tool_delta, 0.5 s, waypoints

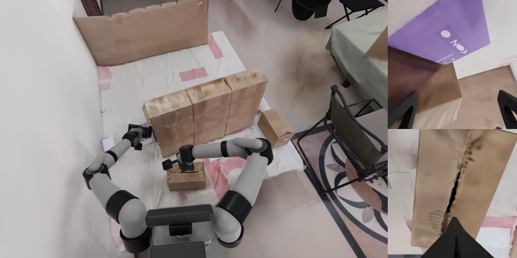R -69 1038 424, -5 100 -2, -28 1 96, 0. L -347 1090 706, -17 67 72, -97 -23 -1, 86. Camera 1228, -2 84 54, 100 2 0

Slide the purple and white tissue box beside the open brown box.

R500500500 L513504501499502501501
